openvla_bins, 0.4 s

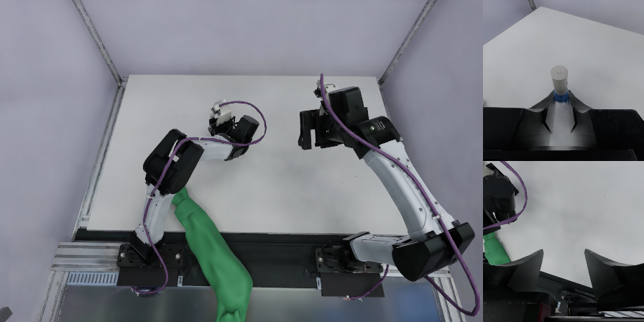R 207 -65 819, -24 -18 95, 96 -15 22, 79. L -108 -129 1063, -58 -58 57, 81 -46 36, 21. Camera 933, -1 -49 -87

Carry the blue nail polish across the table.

140 125 148 104 141 137 204 164 138 123 128 142 151 0
